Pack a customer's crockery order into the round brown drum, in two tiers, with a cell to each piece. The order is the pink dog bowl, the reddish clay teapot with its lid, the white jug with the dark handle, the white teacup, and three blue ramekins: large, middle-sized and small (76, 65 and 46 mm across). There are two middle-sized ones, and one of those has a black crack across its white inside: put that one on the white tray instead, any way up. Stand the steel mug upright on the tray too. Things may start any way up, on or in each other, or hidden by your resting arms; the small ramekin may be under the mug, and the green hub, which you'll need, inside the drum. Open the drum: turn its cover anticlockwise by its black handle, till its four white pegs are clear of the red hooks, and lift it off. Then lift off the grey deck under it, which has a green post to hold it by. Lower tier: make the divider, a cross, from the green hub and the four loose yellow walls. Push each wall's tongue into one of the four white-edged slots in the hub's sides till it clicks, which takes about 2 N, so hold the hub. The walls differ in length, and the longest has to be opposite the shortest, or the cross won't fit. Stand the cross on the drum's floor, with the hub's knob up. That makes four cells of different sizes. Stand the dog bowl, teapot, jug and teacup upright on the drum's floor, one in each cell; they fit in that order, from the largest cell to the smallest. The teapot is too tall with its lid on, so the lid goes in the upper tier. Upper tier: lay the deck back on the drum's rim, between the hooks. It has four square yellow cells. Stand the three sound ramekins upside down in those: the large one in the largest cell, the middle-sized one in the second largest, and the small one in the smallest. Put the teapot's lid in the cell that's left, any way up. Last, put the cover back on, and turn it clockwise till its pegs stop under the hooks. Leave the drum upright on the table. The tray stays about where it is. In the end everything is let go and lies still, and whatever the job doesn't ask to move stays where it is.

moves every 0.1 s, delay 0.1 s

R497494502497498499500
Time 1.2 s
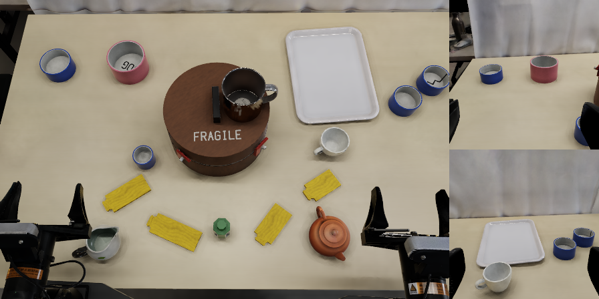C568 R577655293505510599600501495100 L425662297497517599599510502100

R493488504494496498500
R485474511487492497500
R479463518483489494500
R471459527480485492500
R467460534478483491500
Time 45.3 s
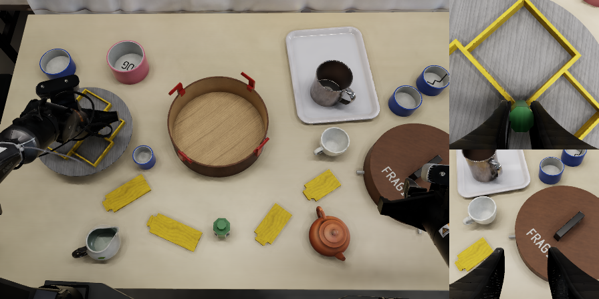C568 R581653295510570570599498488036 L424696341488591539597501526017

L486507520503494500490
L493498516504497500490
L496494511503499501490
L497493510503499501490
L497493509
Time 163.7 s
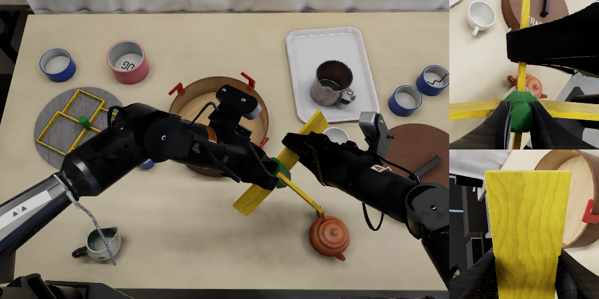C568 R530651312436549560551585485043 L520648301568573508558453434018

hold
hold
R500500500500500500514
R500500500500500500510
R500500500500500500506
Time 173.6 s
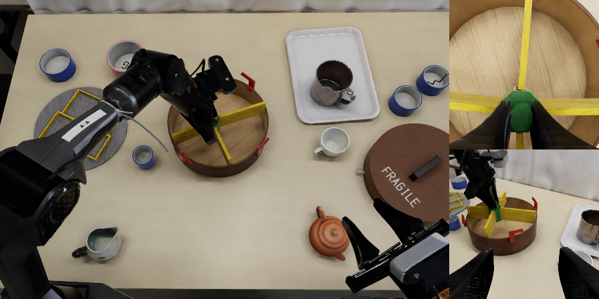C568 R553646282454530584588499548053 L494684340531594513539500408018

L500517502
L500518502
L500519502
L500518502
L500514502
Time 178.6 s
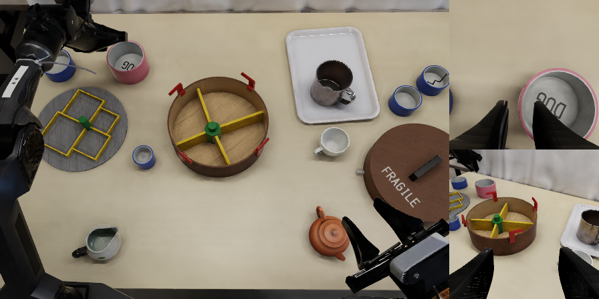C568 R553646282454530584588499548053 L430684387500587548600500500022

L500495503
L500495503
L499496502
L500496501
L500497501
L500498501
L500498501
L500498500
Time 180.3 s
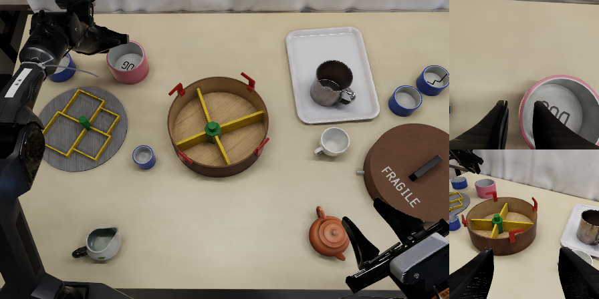C568 R553646282454530584588499548053 L429688389500585552600500500022

L503534497
L503526497
L503520497
L503515497
L503512496
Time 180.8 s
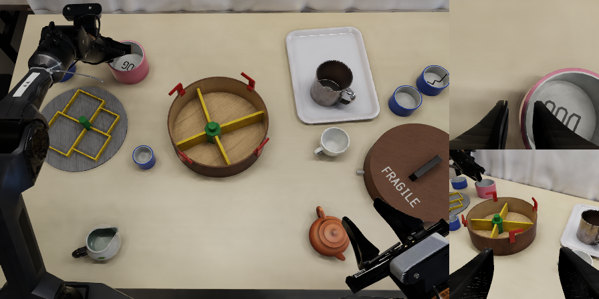C568 R553646282454530584588499548053 L429696389500585552600500500022

L503511496
L503511496
L503511496
L503510496
L503506497
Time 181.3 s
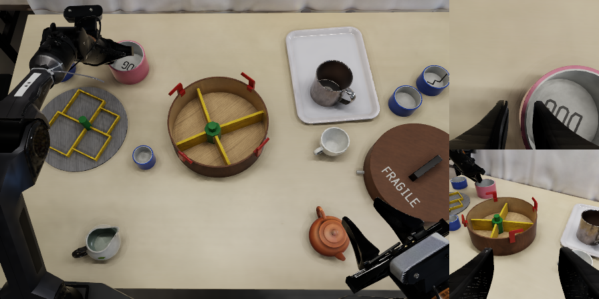C568 R553646282454530584588499548053 L430697389500586551600500500022

L503503499
hold
hold
hold
hold
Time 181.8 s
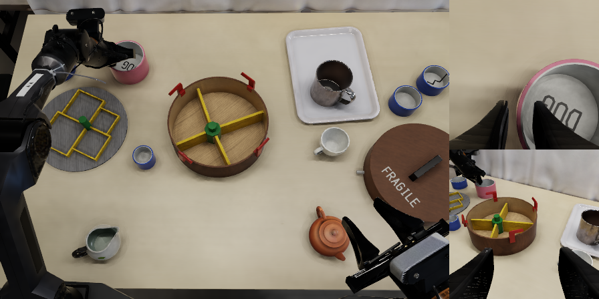C568 R553646282454530584588499548053 L430699388500587550600500500022

L500499500500500500487
L500499500500500500487
L500499500500500500493
hold
hold
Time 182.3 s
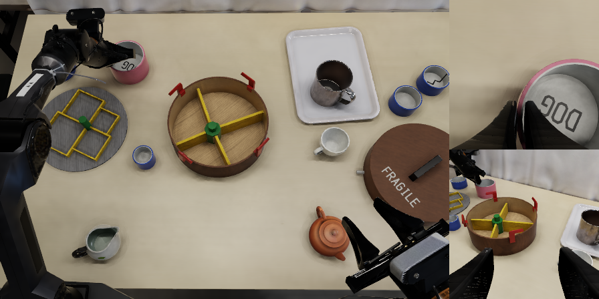C568 R553646282454530584588499548053 L430699388500587550600500500008

hold
hold
L500499500500500500492
L500500500500500500492
L500499500500500500495
L500499500500500500495
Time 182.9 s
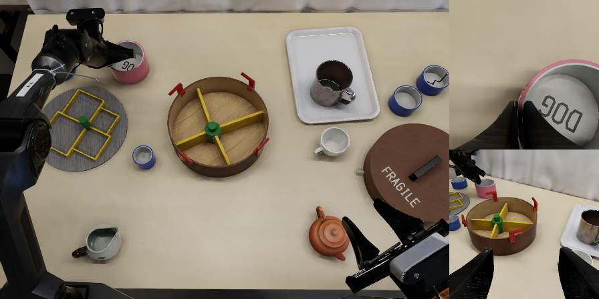C568 R553646282454530584588499548053 L430699388500587550600500500006

L500500500500500500495
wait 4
L500494500
L500488500
L504476499502501500495
L508464499505502500495
L523451498512505500495
L535444496519507499495
L548441493524510498495
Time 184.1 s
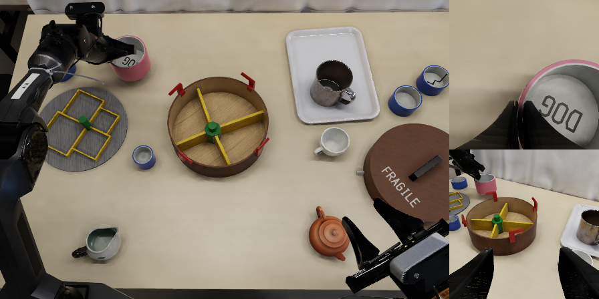C568 R553646282454530584588499548053 L434690386502585553600500497006

L553439493526511498495
L557441490525512497495
L559444487522513497495
L562459484514514498495
L565472481507515499495
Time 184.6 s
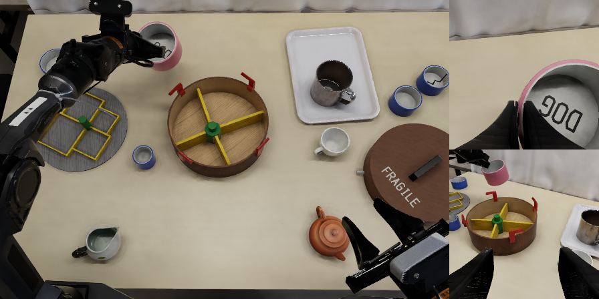C568 R553646282454530584588499548053 L457672381515568572598499480006

L566493477497516502495
L564508474489516504495
L559520472482515507495
L555530471477514509495
L541527474480511509495
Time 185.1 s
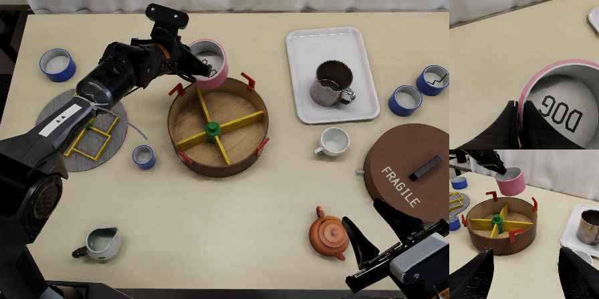C568 R553646282454530584588499548053 L483673370527576559591500458006

L529520479484509507495
L514508489492505504495
L506500497497502501495
L501496501
L500495502
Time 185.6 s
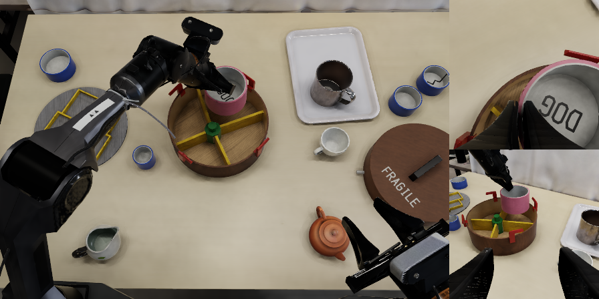C568 R553646282454530584588499548053 L492681363525587542587499450006

L500495502
L500496502
L500496502
L500496502
L500497502
L500498501
hold
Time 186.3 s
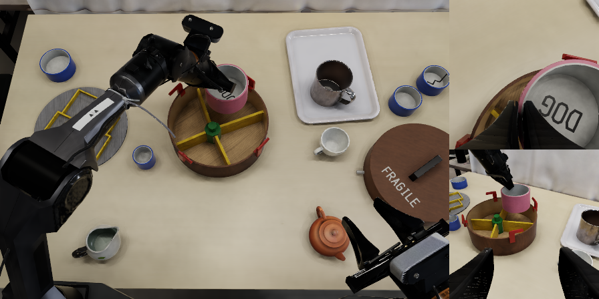C568 R553646282454530584588499548053 L493680364526587543586499450006

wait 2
L499502500501500500495
L498504499
L498507499
L499508500
L500507502
L501507502
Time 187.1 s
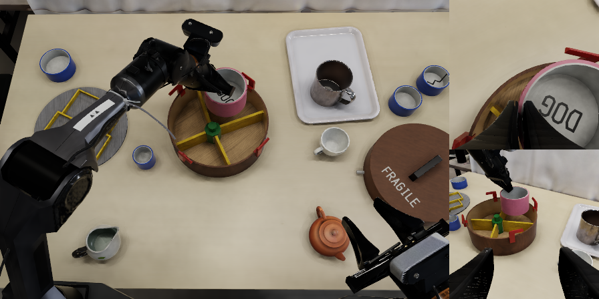C568 R553646282454530584588499548053 L492682363525587542586499450006

L501508503
L501510502
L501512502
L500512502
L500512502
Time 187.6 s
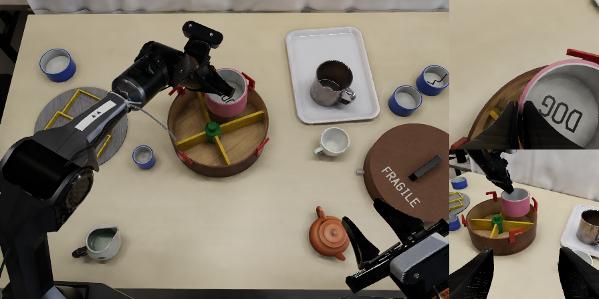C568 R553646282454530584588499548053 L493684363526587543586499450006

L500511501
L500511501
L500512501
L500513501
L500512501
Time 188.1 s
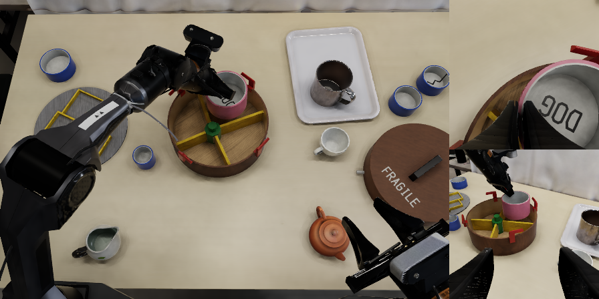C568 R553646282454530584588499548053 L493687364526587543586499449006

L500513501
L500513501
L500512501
L500512500
L500513500
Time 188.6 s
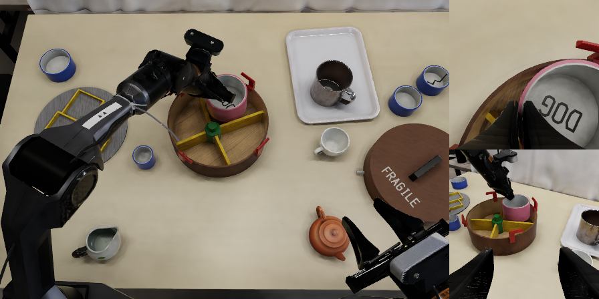C568 R553646282454530584588499548053 L493690364526587543586499449006

L500512501
L500512501
L500513501
L500512500
L500513500
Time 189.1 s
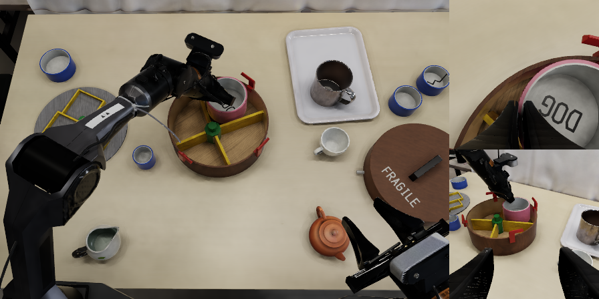C568 R553646282454530584588499548053 L493693364526587543586499450006

L500513500
L500511501
L500510500
L500509500
L500508500
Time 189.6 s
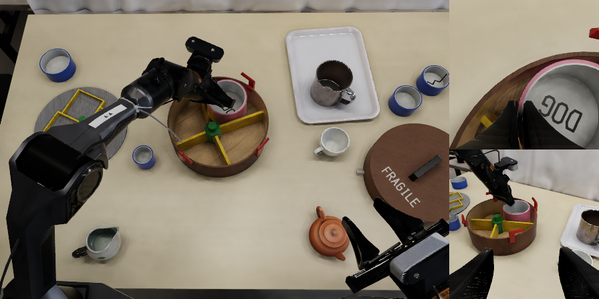C568 R553646282454530584588499548053 L493696364526587543586499450006

L500507500
L500506500
L499505500
L499505500
L500504500
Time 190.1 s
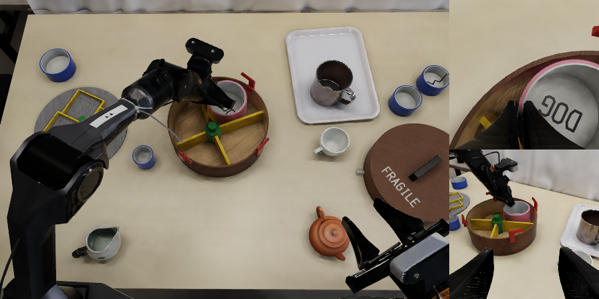C568 R553646282454530584588499548053 L493697364526586543586499450006

L500503500
hold
hold
hold
L500500500500500499518
L500500500500500499518
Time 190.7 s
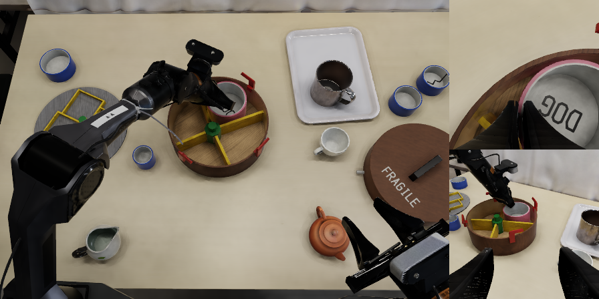C568 R553646282454530584588499548053 L493697364526586543586499450008

L500500499500500500513
L499501498
L498501498
L498500499
hold
L499494499
L499488499
L499476499
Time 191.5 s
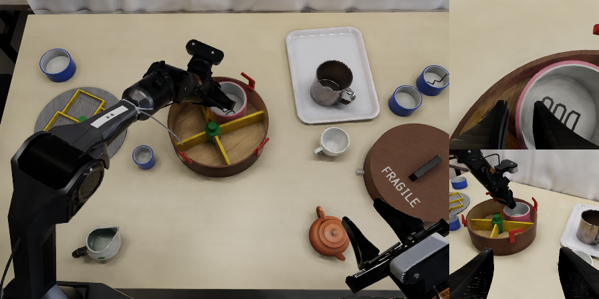C568 R553646282454530584588499548053 L493697364526586543586499449022

L499465500
L492466493499499500500
L484472484497499501500
L467486468493499504500
L455499454489499506500
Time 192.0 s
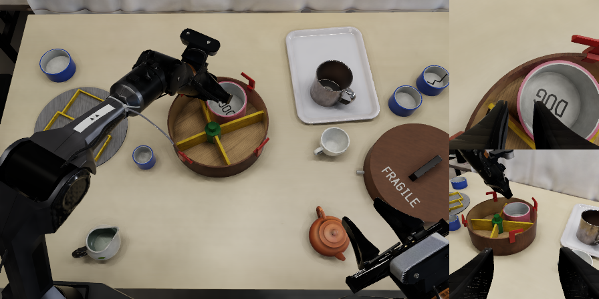C568 R553646282454530584588499548053 L490686360526587542586499450022

L446504446488499506500
L443503444489500505500
L442498445490500503500
L443495446491500502500
L444494445491500501500
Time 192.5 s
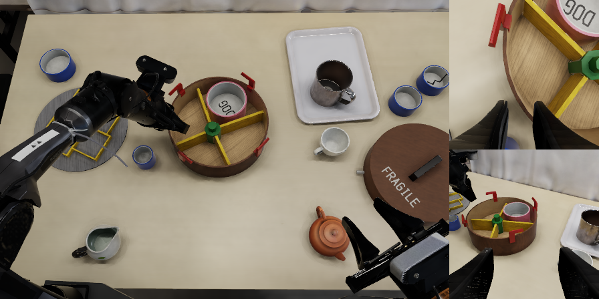C568 R553646282454530584588499548053 L467685339518594530587499451022

L445494444491500500500
L449495440492501498500
L452496437492502496500
L460500432492503493500
L468503429492504490500
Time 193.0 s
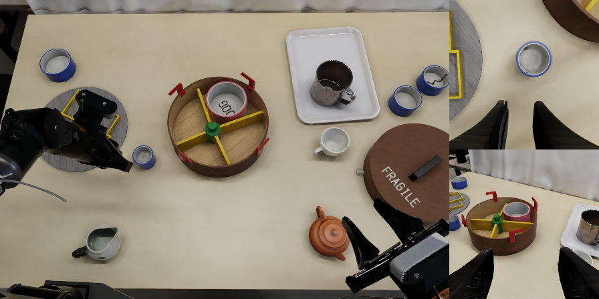C568 R553646282454530584588499548053 L443682317519596521587493452022

L483509427492504487500
L495513426493505484500
L506512441495504485500
L511509457497504487500
L511504478498503491500
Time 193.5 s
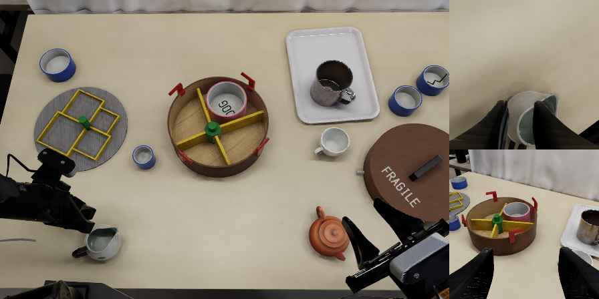C568 R553646282454530584588499548053 L436685289535593513583476450022

L507501490499501494500
L505499496499501497500
L504499498
L505499497
L504499497499500497500
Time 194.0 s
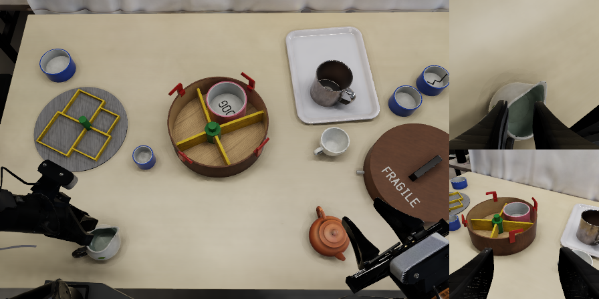C568 R553646282454530584588499548053 L437686286539591512582472449022

L504499498
L503500499
hold
hold
hold
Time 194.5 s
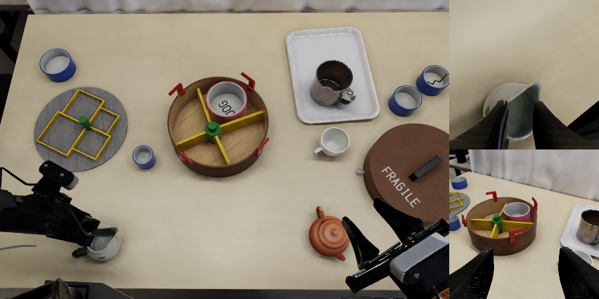C568 R553646282454530584588499548053 L438686285541591511581470449022

hold
L501504497497500499500
L503507494495500498500
L506513487490501496500
L509518481486501495500
L511522479486501495500
L512524480488500496500
L511524486493500498500
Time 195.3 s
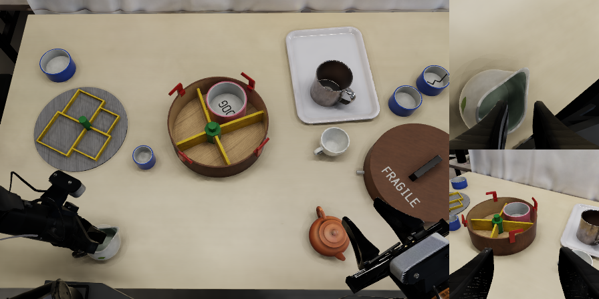C568 R553646282454530584588499548053 L441692279546589498578458454022

L509523493
L505517498
L503512500
L501507501
L500504501
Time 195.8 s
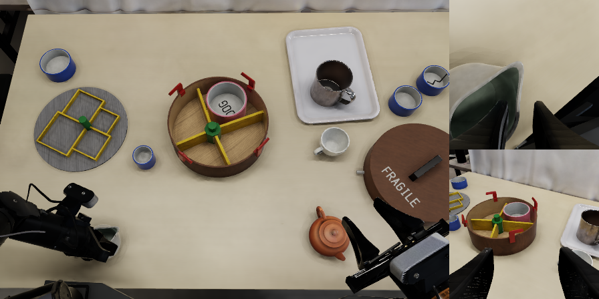C568 R553646282454530584588499548053 L444698275548587493578454457022

L499503501
L499502501
L499502501
L499502501
L499502501
hold
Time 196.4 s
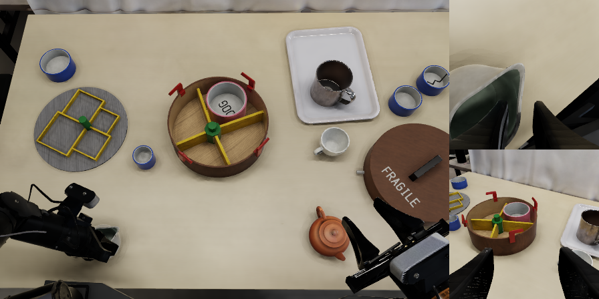C568 R553646282454530584588499548053 L444699275548588493578455456022

hold
hold
L500500500500500500486
L500500500500500500486
L500500500500500500493
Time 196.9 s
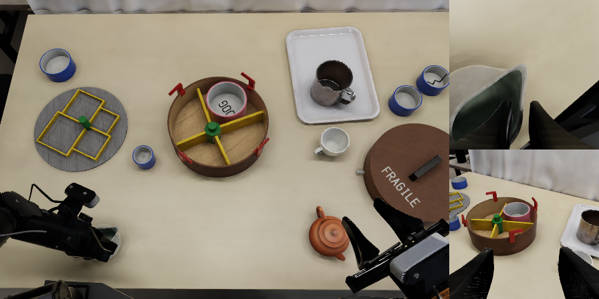C568 R553646282454530584588499548053 L444699276547588494578455456012

hold
hold
hold
L500500500500500500492
L500500500500500500492
hold
